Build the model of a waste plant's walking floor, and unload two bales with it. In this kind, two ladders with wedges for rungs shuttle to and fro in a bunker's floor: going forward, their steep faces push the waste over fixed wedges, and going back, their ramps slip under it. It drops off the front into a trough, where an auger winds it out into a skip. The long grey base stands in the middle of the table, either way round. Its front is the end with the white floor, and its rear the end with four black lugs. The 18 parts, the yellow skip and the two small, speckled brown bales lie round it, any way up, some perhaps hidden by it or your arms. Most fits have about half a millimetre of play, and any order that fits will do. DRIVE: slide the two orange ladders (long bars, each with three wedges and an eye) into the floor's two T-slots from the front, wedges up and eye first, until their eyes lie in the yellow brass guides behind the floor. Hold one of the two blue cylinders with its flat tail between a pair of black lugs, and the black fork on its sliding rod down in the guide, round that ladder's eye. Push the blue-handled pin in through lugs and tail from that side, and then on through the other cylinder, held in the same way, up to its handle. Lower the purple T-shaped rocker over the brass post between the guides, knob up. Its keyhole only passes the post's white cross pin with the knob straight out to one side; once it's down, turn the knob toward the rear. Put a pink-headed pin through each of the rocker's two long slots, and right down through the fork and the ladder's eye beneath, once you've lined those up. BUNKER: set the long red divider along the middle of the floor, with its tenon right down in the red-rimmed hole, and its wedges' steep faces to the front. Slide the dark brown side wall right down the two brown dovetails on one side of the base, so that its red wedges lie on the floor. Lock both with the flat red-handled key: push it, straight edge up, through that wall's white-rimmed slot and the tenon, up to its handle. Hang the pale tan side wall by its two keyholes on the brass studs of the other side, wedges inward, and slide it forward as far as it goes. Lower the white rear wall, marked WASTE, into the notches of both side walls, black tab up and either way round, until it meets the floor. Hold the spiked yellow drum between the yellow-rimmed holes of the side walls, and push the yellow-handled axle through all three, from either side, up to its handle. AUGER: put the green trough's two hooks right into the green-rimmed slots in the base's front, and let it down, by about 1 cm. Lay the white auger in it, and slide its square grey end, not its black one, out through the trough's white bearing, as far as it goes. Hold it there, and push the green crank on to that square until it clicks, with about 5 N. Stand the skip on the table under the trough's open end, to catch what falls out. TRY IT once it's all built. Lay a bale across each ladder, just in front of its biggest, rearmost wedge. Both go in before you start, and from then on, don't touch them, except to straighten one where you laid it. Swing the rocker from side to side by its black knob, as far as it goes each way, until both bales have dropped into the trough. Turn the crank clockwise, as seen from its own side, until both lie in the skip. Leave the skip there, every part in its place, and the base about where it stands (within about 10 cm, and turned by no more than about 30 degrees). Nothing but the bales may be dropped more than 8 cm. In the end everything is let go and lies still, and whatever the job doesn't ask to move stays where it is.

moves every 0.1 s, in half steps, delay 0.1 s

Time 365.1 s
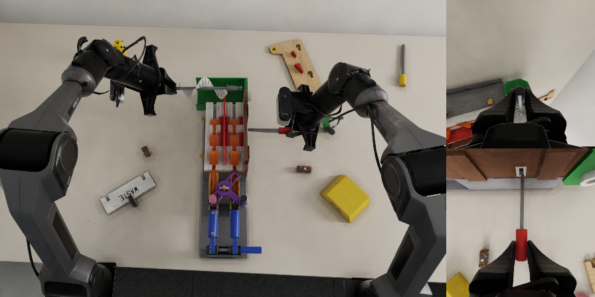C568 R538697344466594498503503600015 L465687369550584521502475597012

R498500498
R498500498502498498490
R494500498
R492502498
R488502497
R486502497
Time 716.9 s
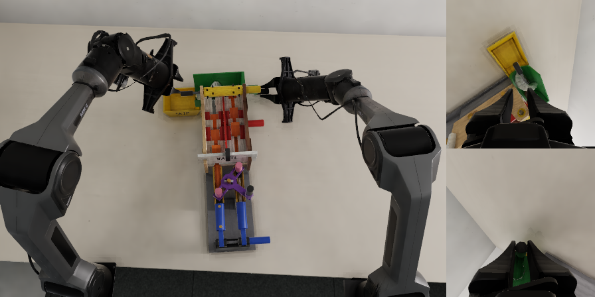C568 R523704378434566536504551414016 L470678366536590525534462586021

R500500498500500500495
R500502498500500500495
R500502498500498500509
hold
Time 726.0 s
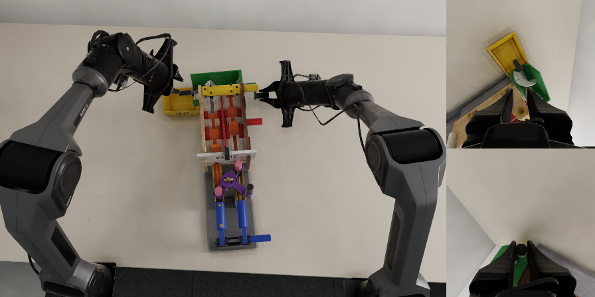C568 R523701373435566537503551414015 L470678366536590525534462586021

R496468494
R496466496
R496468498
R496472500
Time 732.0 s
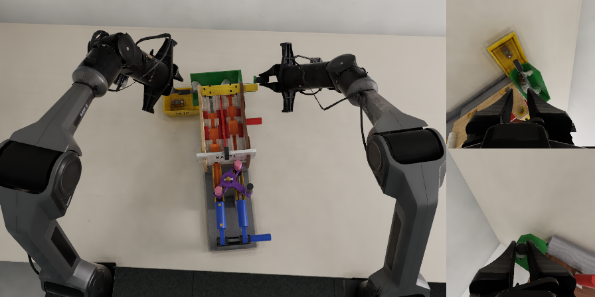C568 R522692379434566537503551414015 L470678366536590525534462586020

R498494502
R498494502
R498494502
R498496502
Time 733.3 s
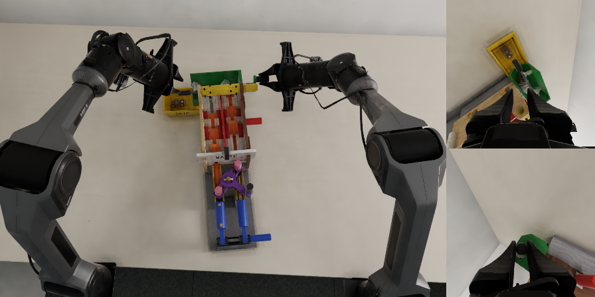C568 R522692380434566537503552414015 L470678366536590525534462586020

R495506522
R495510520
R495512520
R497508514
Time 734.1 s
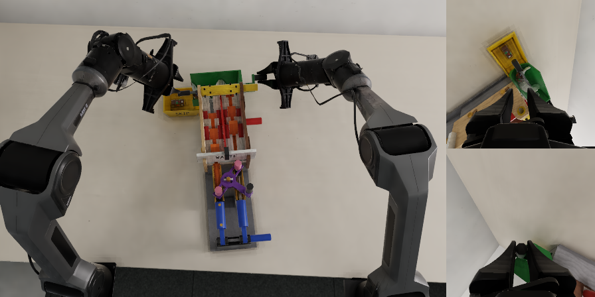C568 R521696384434566536504551414015 L470678366536590525534462586020

R496514508
R496514506
R496508504
R496506504
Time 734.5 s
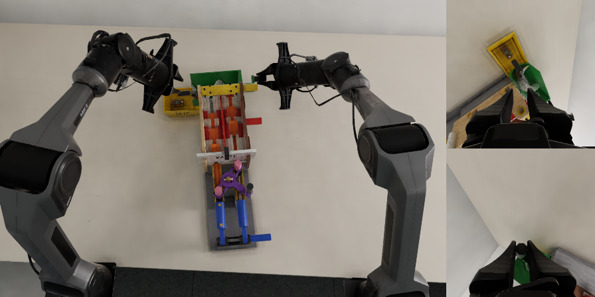C568 R521698384434566536505551414015 L470678366536590525534462586020

R498504504
R498504504
R498504504
R498504504
R498504504
R498502502
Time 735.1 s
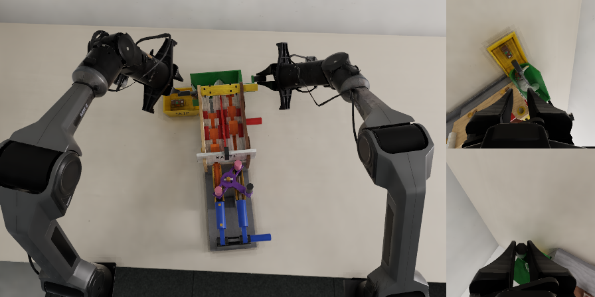C568 R521698384434566536504551414015 L470678366536590525534462586020

hold
R500508500
R502516498
R502522494
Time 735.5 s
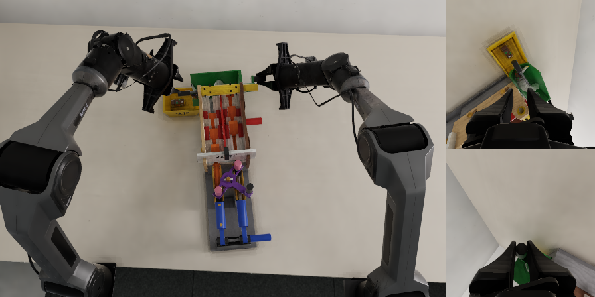C568 R521698384433565536504552414015 L470678366536590525534462586020

R501526490
R503526484
R503524478
R503518474
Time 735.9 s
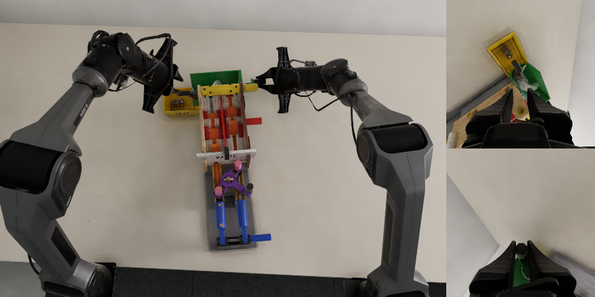C568 R521702383434565537502552414015 L470678366536590525534462586020

R503510472
R501502478
R501498478
R501494478
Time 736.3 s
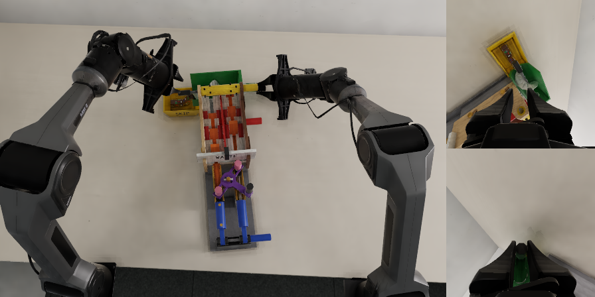C568 R521704380434565538502551414015 L470678366536590525534462586020

R501494476
R503492474
R503488474
R501488478
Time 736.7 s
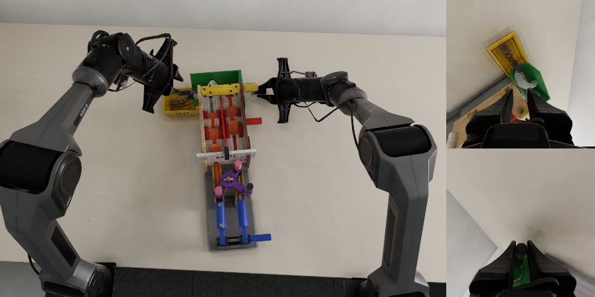C568 R522704378435566538502551414015 L470678366536590525534462586020

R499488486
R499488490
R500488492
R500488492
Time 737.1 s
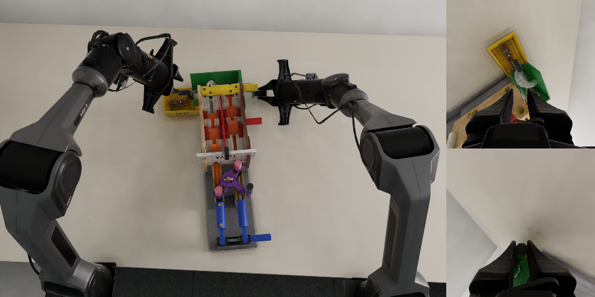C568 R522704377435566538502551414015 L470678366536590525534462586020

R500488492
R500490492
R500492494
R500494496
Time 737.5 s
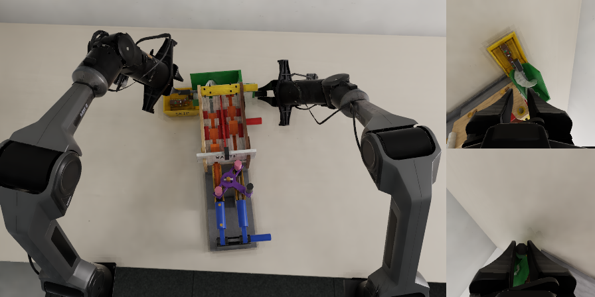C568 R522704376435566538502551414015 L470678366536590525534462586020

R498494498
R498496498
hold
hold
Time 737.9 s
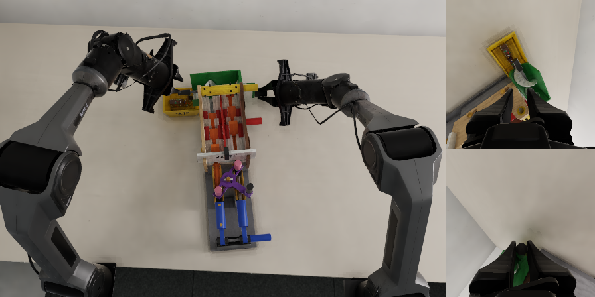C568 R522703376435566537503552415015 L470678366536590525534462586020

hold
R500498502500500500514
R500498504500500500514
R500500504500502500508
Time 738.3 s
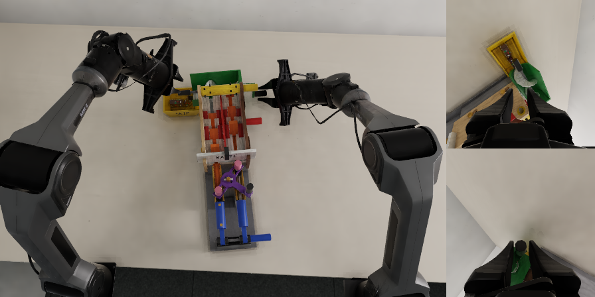C568 R521703376434565537503552415025 L470678366536590525534462586020

R502502504
R502504504
R502504504
R502504504
R504506504
R502506504
R502504504
R502504502
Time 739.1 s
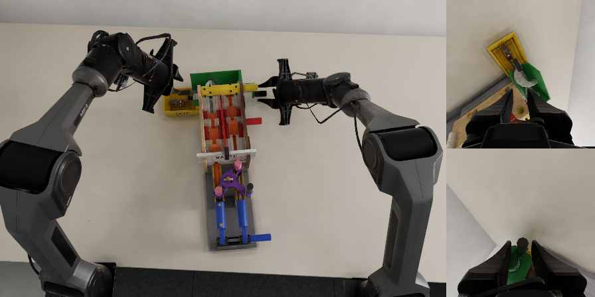C568 R521702376434565537503552415029 L470678366536590525534462586020

R502504502
hold
hold
hold
R510490497 L492518506490492497540
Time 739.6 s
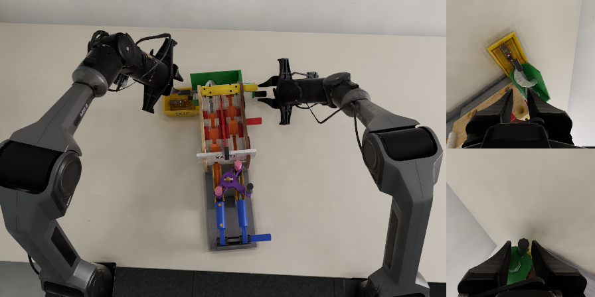C568 R522702376435565538503552415029 L470678366536590525534462586020

R520478493500502500500 L483534515480482493540
R529470488 L477552517469476490540
R533464480 L473566515463472488536
R530460470502494498500 L473568511461472488524
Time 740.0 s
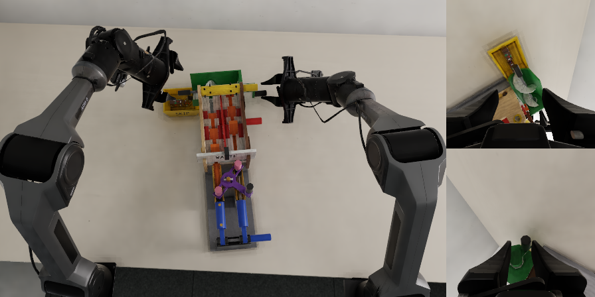C568 R525699376435565540501553415029 L467682369537590521526467591073

R524454463504488494500 L474566509463472488509
R512446455511478487500 L474566507463474488500
R499442452517470479500 L474566505463474486500
R491444450521464475500 L474566503463472486500
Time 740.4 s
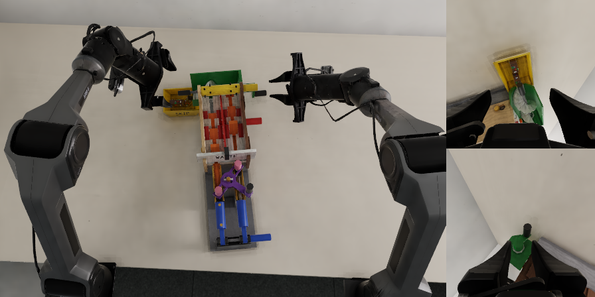C568 R528691373436566540507556418029 L463691372540591511511483598089

R487450453523462473500 L472564501461472486500
R483460453522460471500 L482546497472480492500
R479464453522460471500 L494528494482490495500
R482468455522460471500 L500514492492496496500
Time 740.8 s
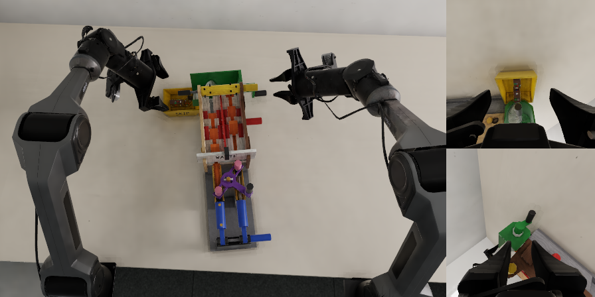C568 R528683368439570538529564429029 L458699373544590503497498600089

R484470457522462471500 L504508492494498498500
R488474459524462469500 L504508492494500498500
R488476461524464469500 L504510492494500498500
R490478462524464469500 L502508492
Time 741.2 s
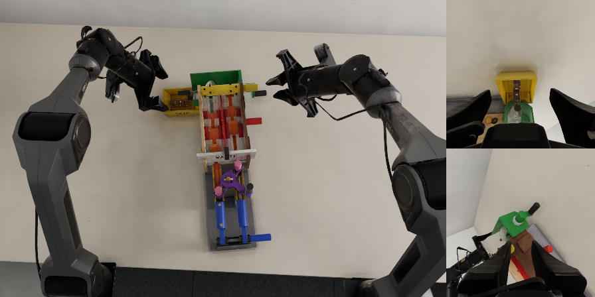C568 R526677363443574536551567446029 L458700373545589502496499600089

R492480464524464469500 L502506496
R494482466526464469500 L500504498
R494484468526464469500
R497484472528466468500
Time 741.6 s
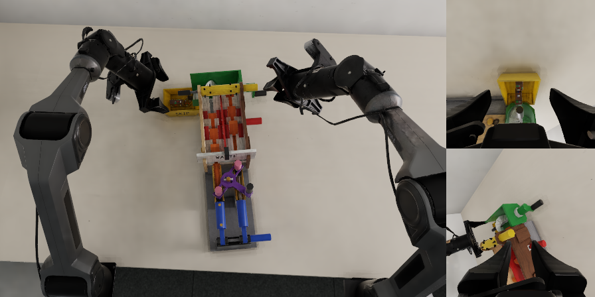C568 R524673359448577536570563466029 L458701372545589501496501600089

R499482476528466468500
R499488484521476477500
R501490486519478479500
R501492484519478479500
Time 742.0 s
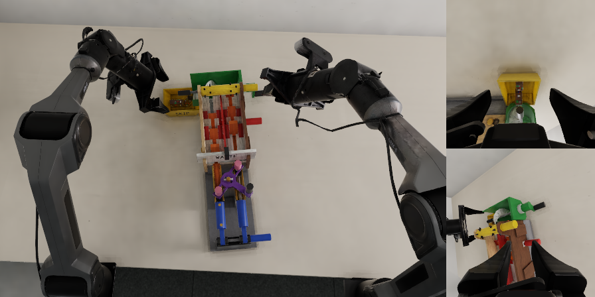C568 R524671356452579538582556486029 L458701372546589501496501600089

R501490484519478479500
R501488484519478479500
R503488484521478479500
R503488484521478479500
